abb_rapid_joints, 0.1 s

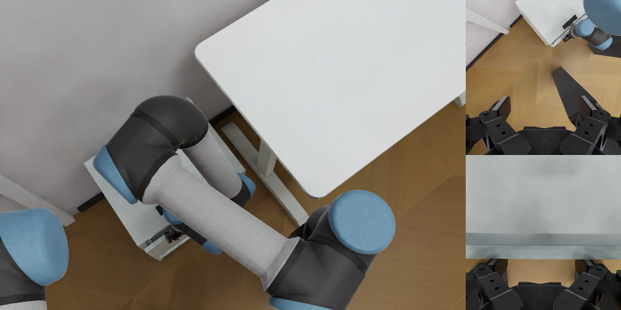R joints -161 -1 114 -203 -90 18, 303 -6 -337, -1 0 -100, 0 -100 0, 85. L joints -203 -116 117 -89 -91 18, 324 253 397, -3 -1 -100, -65 -76 2, 85. Camera 14 25 1074, 27 -20 -94, -59 -81 0
T_ROB_R: MoveAbsJ [-161.3,-0.6,114.1,-203.1,-89.9,18.5], vmax, fine, tool0;
T_ROB_R: g_MoveTo 84.7;
T_ROB_L: MoveAbsJ [-203.0,-116.2,116.7,-88.8,-91.0,17.9], vmax, fine, tool0;
T_ROB_L: g_MoveTo 85.0;

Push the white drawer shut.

T_ROB_R: MoveAbsJ [-161.7,-0.8,113.5,-202.4,-90.0,18.1], vmax, fine, tool0;
T_ROB_R: g_MoveTo 84.5;
